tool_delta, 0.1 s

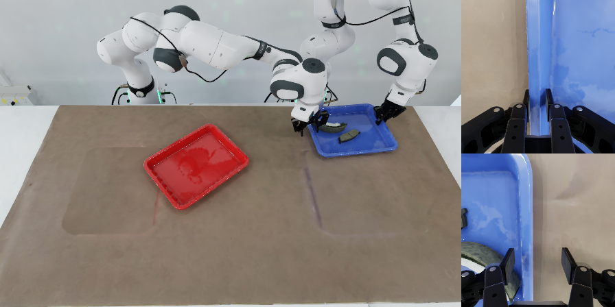R 342 860 734, 22 97 3, -96 23 -14, 61. L 669 871 809, 0 100 0, -99 0 -13, 21. Camera 897, 2 81 58, 100 -2 0

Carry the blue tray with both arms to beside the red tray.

R500488513503500501499 L500500500500500500479
